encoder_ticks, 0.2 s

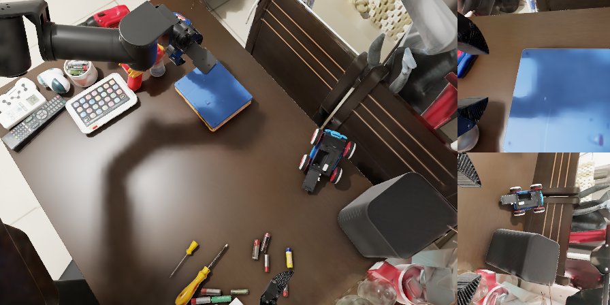R joints 21 -11 -30 -154 2 71 45, 380 -338 277, 81 19 -56, 25 -97 2, 105. L joints -47 39 -61 -79 -40 45 -66, 561 356 93, 29 26 -92, -94 -9 -32, 56. Camera 268 -214 964, 20 26 -94, 79 -62 0
2291,1921,1703,295,2072,2855,2558,105,1518,2492,1349,1154,1590,2559,1294,56

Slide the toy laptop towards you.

2291,1921,1703,295,2072,2855,2558,105,1483,2452,1293,1229,1558,2528,1275,56
